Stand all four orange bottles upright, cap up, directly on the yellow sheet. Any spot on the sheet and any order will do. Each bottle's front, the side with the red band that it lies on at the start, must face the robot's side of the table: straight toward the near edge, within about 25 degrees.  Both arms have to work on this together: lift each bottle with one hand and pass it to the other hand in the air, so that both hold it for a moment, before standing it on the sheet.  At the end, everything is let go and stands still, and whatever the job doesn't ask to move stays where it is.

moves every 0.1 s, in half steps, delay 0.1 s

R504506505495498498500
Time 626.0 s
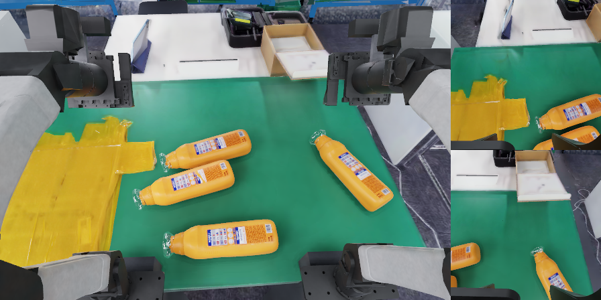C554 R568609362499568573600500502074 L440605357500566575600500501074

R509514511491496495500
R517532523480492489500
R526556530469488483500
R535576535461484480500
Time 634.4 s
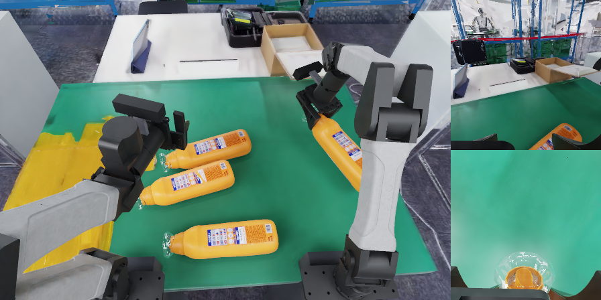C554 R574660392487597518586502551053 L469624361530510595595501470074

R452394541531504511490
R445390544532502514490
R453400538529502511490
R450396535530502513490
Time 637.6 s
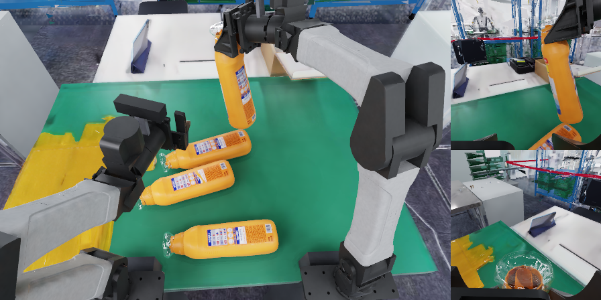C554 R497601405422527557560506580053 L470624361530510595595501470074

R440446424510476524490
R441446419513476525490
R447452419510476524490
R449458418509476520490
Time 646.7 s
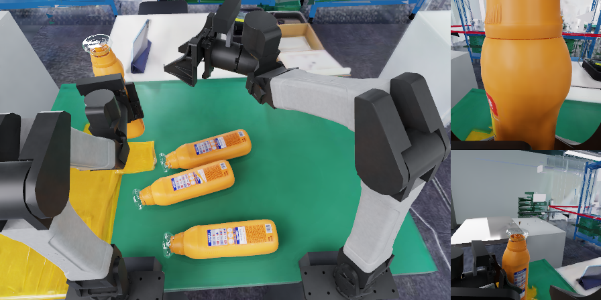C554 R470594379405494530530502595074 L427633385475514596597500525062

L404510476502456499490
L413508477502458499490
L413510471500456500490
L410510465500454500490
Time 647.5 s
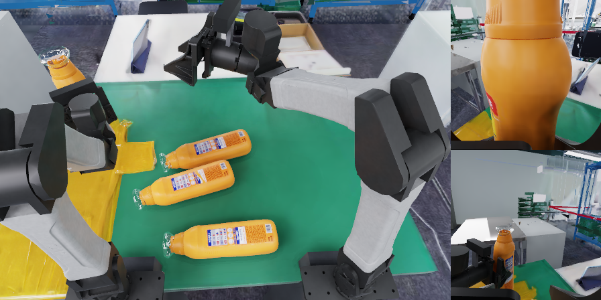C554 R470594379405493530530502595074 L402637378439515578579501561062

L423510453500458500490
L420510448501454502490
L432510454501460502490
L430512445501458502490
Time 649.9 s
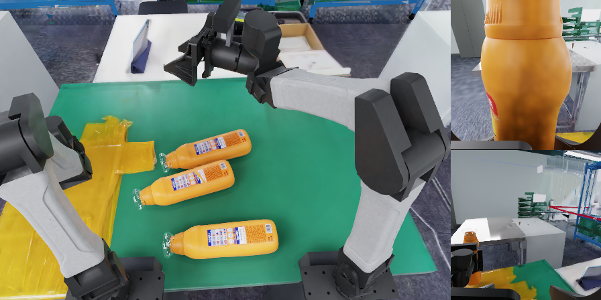C554 R470594379405493530530502595074 L363649342401509504504504600062

L489512474498488501490
L492508477500490500490
L494506481500492500490
L496504482498492501490
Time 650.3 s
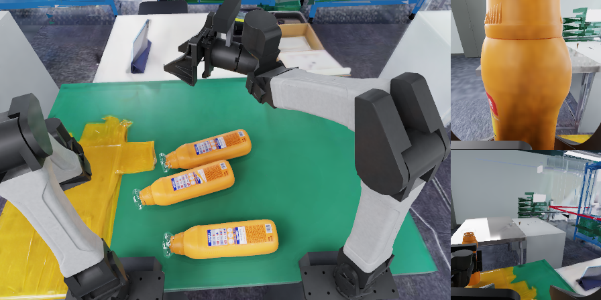C554 R470594379405493530530502595074 L362650340400509501502504600062

L496504482498492501490
L496504482498492501490
L497504484497494499490
L497504484497494499490
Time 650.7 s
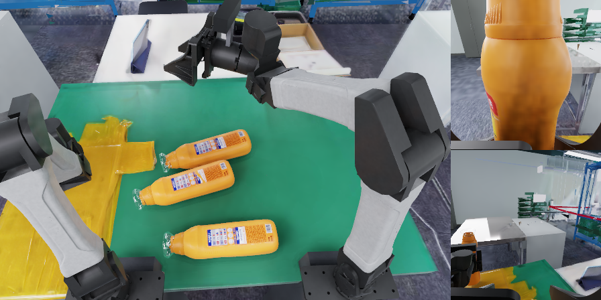C554 R470594379405493530530502595074 L362650340400509501501504600062

L497504484497494499490
L495504485497494499490
L495504485498494501490
L497502484500494500490
L497504484497494499490
L497504484497494499490
L497504484497494499490
L497504484497494499490
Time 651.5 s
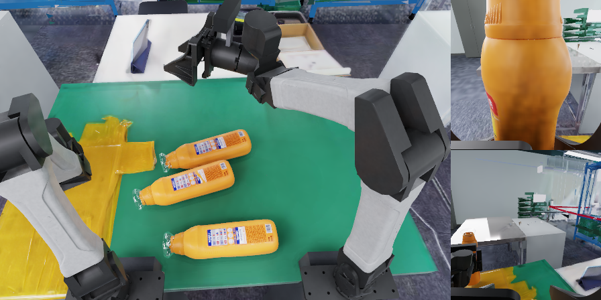C554 R470594379405493530530502595074 L362650340400509501501504600062

L497504484497494499490
L497504484498494501490
L497502484498494501490
L497504484497494499490
L497504484497494499490
L497504484497494499490
L497504484497494499490
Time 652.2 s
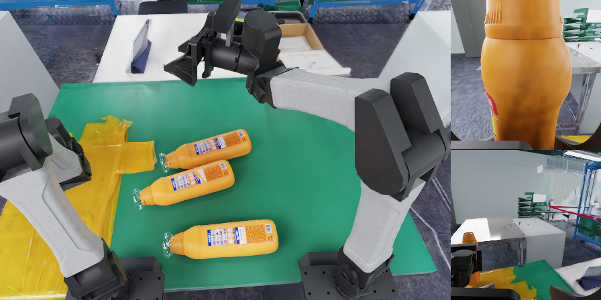C554 R470594379405493530530502595074 L362650340400509501501503600062

L497504484497494499490
L497504484498494501490
L497502484498494501490
R517502495 L488520477498492501490
R535504489 L480538469497490499490
R558508479 L483548470495490498490
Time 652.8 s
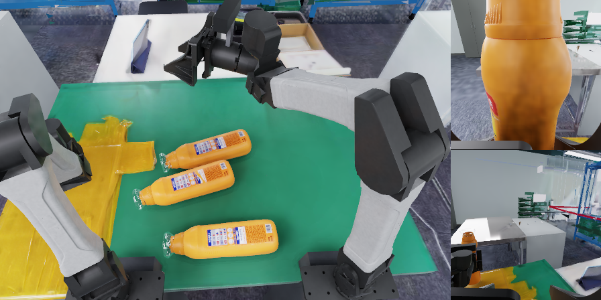C554 R470594379405493530530502595074 L361650340400508500500502600062

R583514470 L490546476495492498490
R581498466500500500500 L496530486
R536504473496500491500 L497522488
R490524482490500482500 L499520487
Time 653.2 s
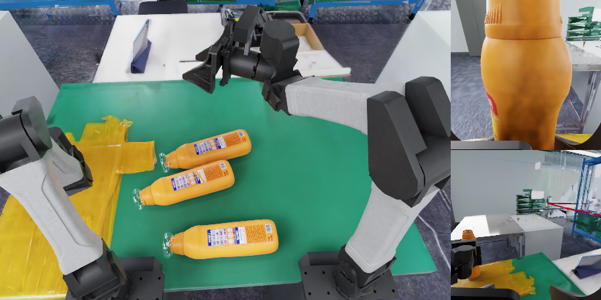C554 R481599378405496532532504595074 L359657338400508498498503600062

R470540491490500478500 L499520487
R451536498500500476500 L499518487
R445546504501502473500 L501516487495498498490
R447554508501504473500 L501516487495498498490
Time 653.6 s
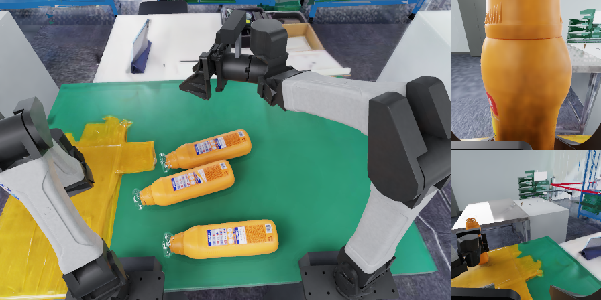C554 R477606375405512529530510595074 L359657338400507497497502600062

R450562505502504471500 L501516487495498498514
R452564501503502466500 L501516487494498496513
R458552499506502469500 L501516487494498496512
R458552494510500467500 L514508487495502498500
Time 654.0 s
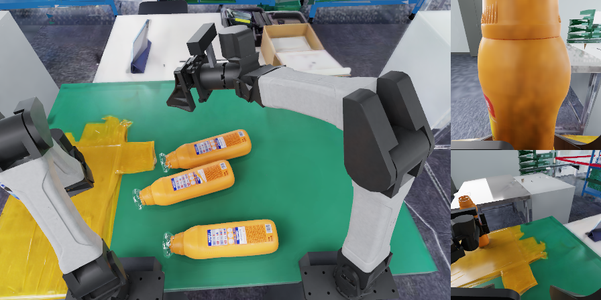C554 R468618374408530526531510595074 L359657338400507497497502600075

R460556489509498466500 L526502489495506498500
R468550492509498470500 L529500487494506496500
R472552486509496470500 L553488486494512496500
R475556483510494467500 L573468492497516499500
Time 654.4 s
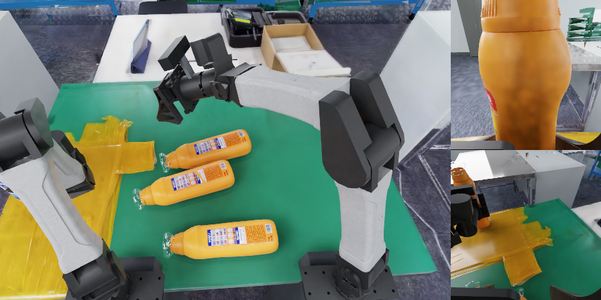C554 R462627370414546523529506596074 L361658337400508498498503600074

R478546484509494470500 L572464495499516498500
R478546479511492471500 L557450501500512500500
R481546478511490469500 L544436500
R484544479511490469500 L538430501
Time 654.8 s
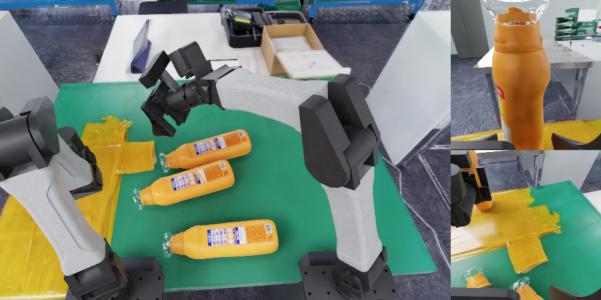C554 R459636365422560518524502597074 L370651339401509507508505600074

R485544476511488469500 L530422500503500501500
R489544474511488469500 L522418499
R491540475511488471500 L516414502
R493540475511486471500 L513404505508500503500
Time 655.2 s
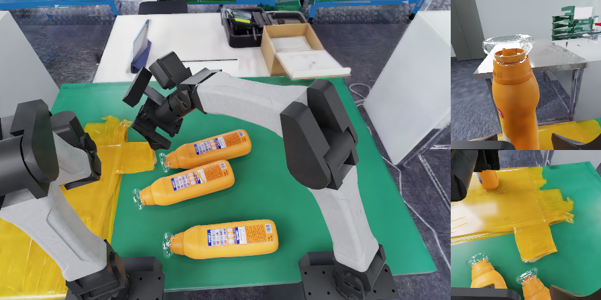C554 R457643359432572513517498599074 L374640341401510509509508599074

R496540471511484471500 L513404501508500503500
R497538473511484471500 L514404498508500503500
R499538472513484470500 L514404496508500503500
R499536472513482470500 L514404492508500503500
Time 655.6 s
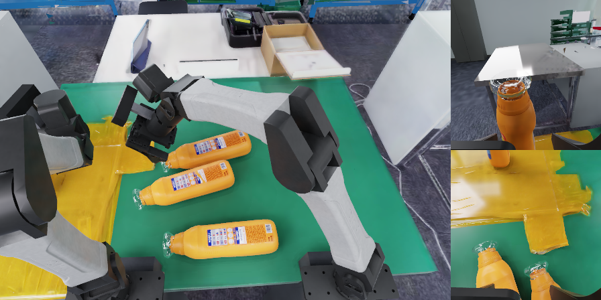C554 R457649353443582509508494600074 L375626342401510510511507599074

R501534473512482473500 L512406488506500504500
R502536471513480470500 L513404485505500502500
R506540464512476467500 L514406483
R504532474512480473500 L511426486507500501500
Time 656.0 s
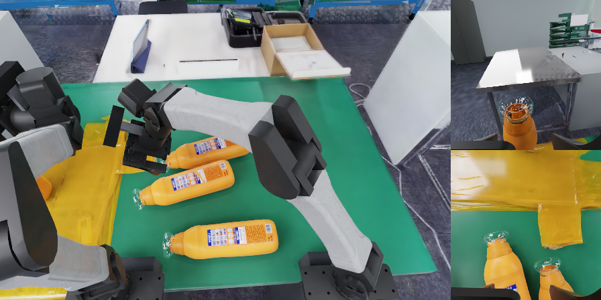C554 R457654347456590506496492600074 L377612341401510511511507599074

R505534472512478473500 L511432486508500503500
R509534470512476468500 L511442484
R511538469513474466500 L511450484
R507540471513474470500 L510456487
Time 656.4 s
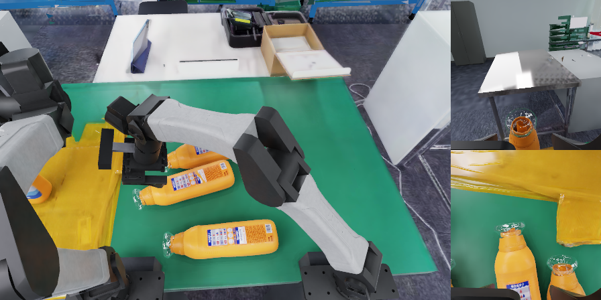C554 R459659341470595503483491598074 L378602339401509511512506599074

R505530482510480478500 L509470490
R500524496511486486500 L508484492
R493518505512490493500 L507492495
R492518506511490495500 L506492493
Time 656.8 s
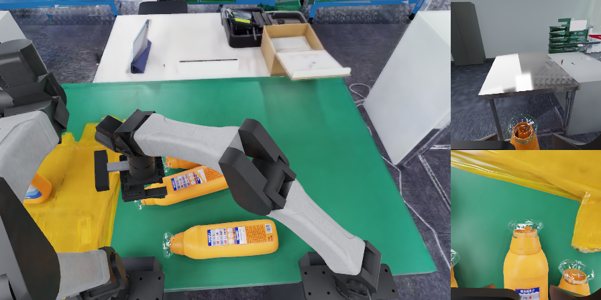C554 R459664337480598504473491596074 L378598339401509511512505599074

R487520501509490496500 L507492495
R491516500507492497500 L508492494
R489514500507494497500 L507492495
R486512502508494499500 L506494493
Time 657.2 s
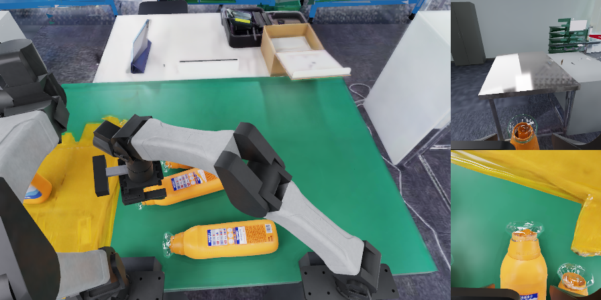C554 R458667337482598506470489595074 L378598339401509511512505599074

R484512503509494500500 L506492493
R487510501506494499500 L506494493
R494508501505496498500 L506494493
R497506499505496498500 L506494493
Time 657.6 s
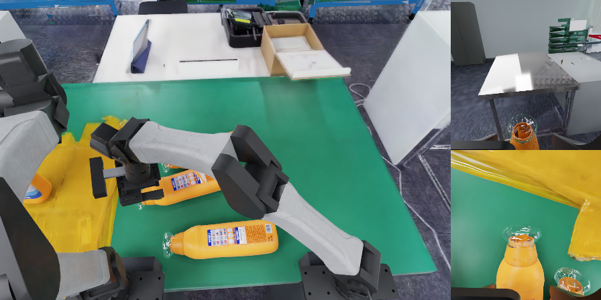C554 R455668338480598508469486594074 L378598339401509511512505599074

R501506497503496497500 L506494493
R501506497 L506494493
R501506497 L506494493
R501506497 L504496494
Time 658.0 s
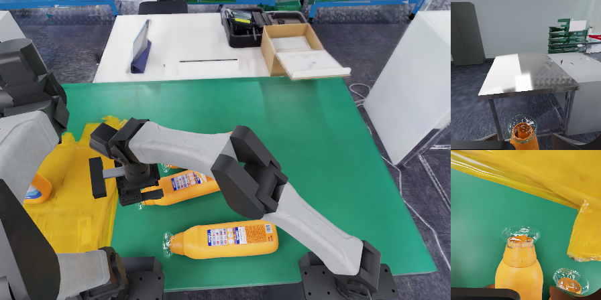C554 R455668338480598508468486594074 L378597338401508512512504599074

R501506497 L503500497
R501506497 L501502497
R501506497 L501502497
R503506497 L501502497
R503506497
R503506497
R503506497
R503506497
R503506497
R503506497
